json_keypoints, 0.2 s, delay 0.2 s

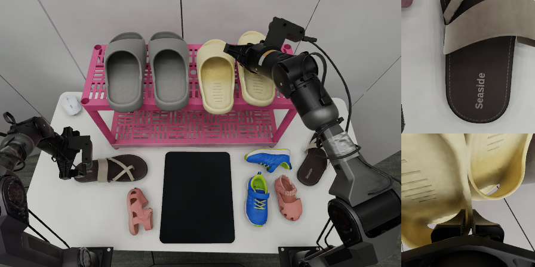R 484 -124 389, 78 24 -57, 0 92 39, 8. L 304 376 101, 5 -10 -99, -98 -17 -3, 98. Camera 2 -3 866, 46 -1 -89, 0 -100 1
{"right": {"points": [390.1, -152.8, 457.9, 483.9, -136.8, 383.5, 484.1, -110.9, 394.5]}, "left": {"points": [297.5, 388.9, 220.6, 245.6, 366.3, 99.4, 362.0, 386.4, 103.4]}}

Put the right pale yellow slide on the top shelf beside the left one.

{"right": {"points": [390.1, -152.9, 457.9, 484.0, -133.1, 385.1, 484.1, -114.7, 392.9]}, "left": {"points": [297.2, 385.0, 198.9, 239.7, 362.6, 79.8, 358.1, 380.2, 79.5]}}
